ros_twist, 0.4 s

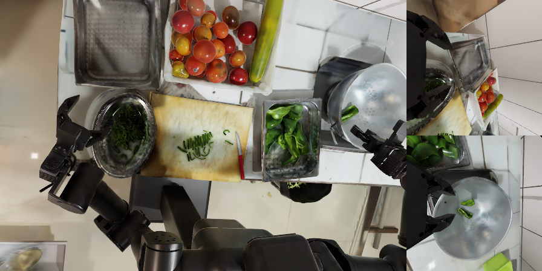R 407 -592 262, 38 -22 -90, -21 -97 15, 60. L 370 443 272, 75 -32 -59, -38 -92 2, 103. Camera 385 339 1195, -8 -26 -96, 14 -96 25

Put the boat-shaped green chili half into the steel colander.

right_twist: {linear: {x: -0.071, y: 0.091, z: 0.004}, angular: {x: 0.07, y: -0.11, z: 0.23}}
right_gripper: {position: 0.061}
left_twist: {linear: {x: 0.000, y: 0.000, z: 0.000}, angular: {x: 0.00, y: 0.00, z: 0.00}}
left_gripper: {position: 0.103}
